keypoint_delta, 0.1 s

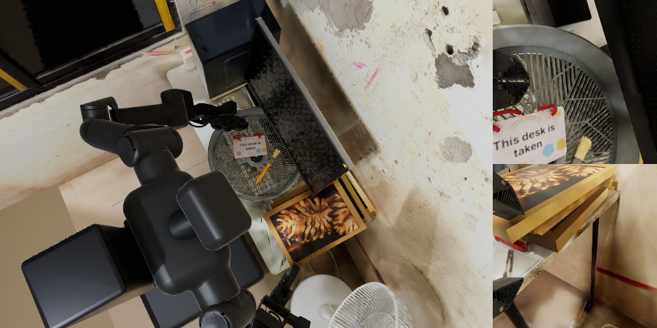R 167 1417 -80, 41 65 64, -36 76 -55, 77. L -7 1424 482, 71 70 3, 4 0 -100, 4. Camera 1475, 0 98 22, 100 0 0

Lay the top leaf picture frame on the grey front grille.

R498501498497508496498499499 L500500500501500504501500495
